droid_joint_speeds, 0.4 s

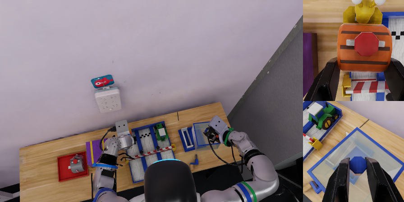R joints -43 -78 69 16 65 1 33, 318 -206 143, 49 55 -68, 74 -67 -1, 20. L joints -39 21 -15 18 -91 59 66, 312 136 81, 33 4 -94, 20 -98 3, 51. Camera -32 31 1159, 44 -1 -90, -5 -100 -1

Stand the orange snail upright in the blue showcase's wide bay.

[0.38, -0.10, -0.01, 0.17, 0.24, -0.30, -0.09, 1.00, 0.01, -0.01, 0.02, 0.00, 0.02, 0.01, 0.00, 0.89]
